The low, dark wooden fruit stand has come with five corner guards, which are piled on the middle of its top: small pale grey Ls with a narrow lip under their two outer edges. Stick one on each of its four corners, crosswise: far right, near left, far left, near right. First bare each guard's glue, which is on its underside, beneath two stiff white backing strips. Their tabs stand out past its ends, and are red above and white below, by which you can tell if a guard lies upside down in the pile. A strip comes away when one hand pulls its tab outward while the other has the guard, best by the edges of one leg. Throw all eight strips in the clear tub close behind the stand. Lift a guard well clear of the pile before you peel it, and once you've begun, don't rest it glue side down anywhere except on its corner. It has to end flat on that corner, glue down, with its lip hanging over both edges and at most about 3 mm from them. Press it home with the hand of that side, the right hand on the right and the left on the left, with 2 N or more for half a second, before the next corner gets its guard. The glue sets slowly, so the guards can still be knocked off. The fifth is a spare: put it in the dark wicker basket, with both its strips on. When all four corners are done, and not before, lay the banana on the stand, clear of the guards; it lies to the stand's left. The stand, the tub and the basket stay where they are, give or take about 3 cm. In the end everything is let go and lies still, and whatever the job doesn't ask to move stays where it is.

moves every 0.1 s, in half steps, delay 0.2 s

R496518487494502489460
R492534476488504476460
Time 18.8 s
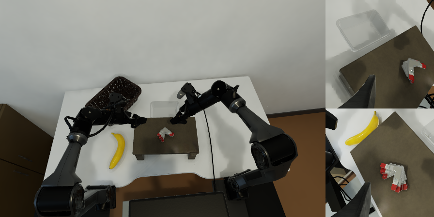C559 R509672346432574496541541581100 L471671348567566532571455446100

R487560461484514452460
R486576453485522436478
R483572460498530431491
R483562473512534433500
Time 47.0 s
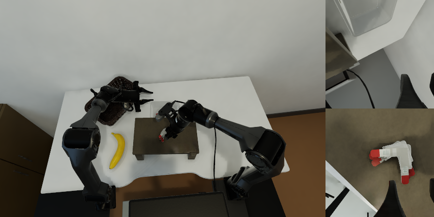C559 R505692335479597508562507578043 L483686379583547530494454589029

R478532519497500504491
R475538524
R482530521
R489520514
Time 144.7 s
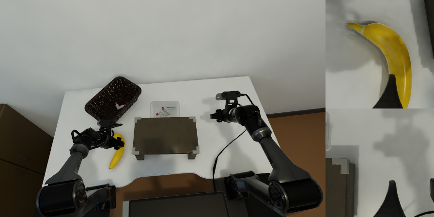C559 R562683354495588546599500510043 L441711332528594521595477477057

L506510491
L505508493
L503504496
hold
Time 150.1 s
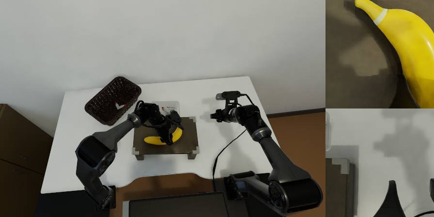C559 R562683354495588546599500510043 L507703331534592478529468410037

hold
hold
hold
hold
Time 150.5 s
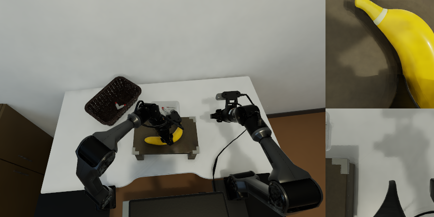C559 R562683354495588546599500510043 L508703331535591478529467410037

L500502500500500500525
L500502500500500500525
L500500500500500500516
L497502506
L492490511
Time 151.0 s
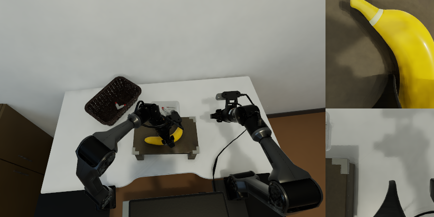C559 R562683354495588546599500510043 L508702330535591477529466411059

L487476514
L476436522512500492500
L465398528521500483500
L463384524527502476500
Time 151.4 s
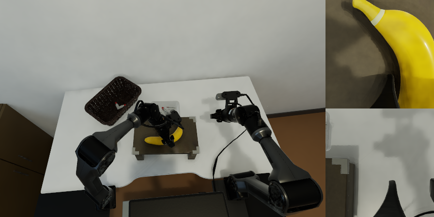C559 R562683354495588546599500510043 L508701331536591477530466411061

L471388517529504475500
L483424507519504483500
L490456498512504492500
L495476495505502497500
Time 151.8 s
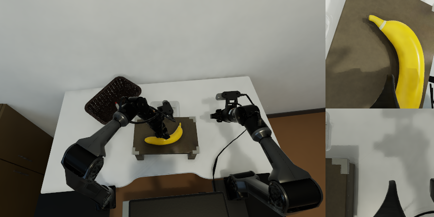C559 R562683354495588546599500510043 L503687336546588489527474407061

L497482495
L497482495
L495482495
L497486495
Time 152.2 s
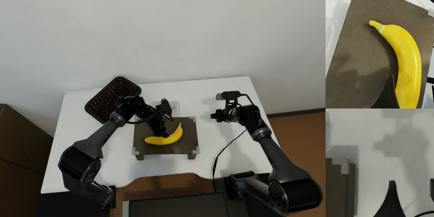C559 R562683354495588546599500510043 L502684336548587491526476406061

L498490498
L500494500
L500496500
L500496502
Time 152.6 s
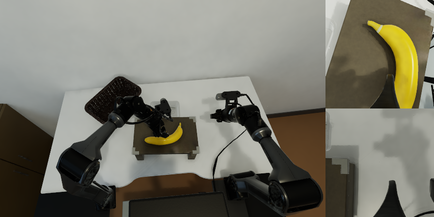C559 R562683354495588546599500510043 L502683336548587491526476406061

hold
hold
hold
hold
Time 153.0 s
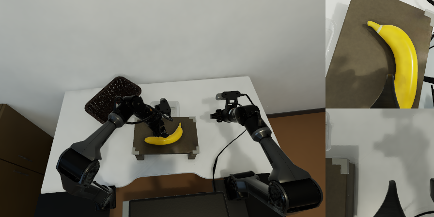C559 R562683354495588546599500510043 L502682336548587491526477406061

hold
hold
hold
hold
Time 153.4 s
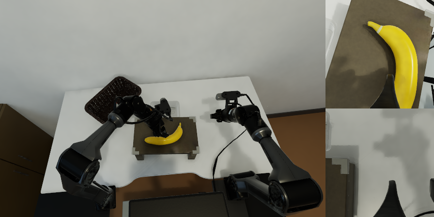C559 R562683354495588546599500510043 L502682336548587491526477406061

hold
hold
hold
hold
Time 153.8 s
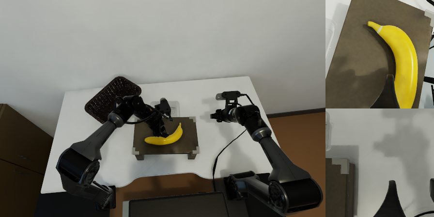C559 R562683354495588546599500510043 L502682336548587491526477406061

hold
hold
hold
hold
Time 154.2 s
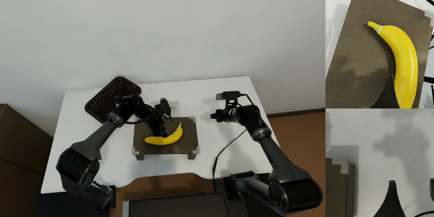C559 R562683354495588546599500510043 L502682336548587491526477406061

done
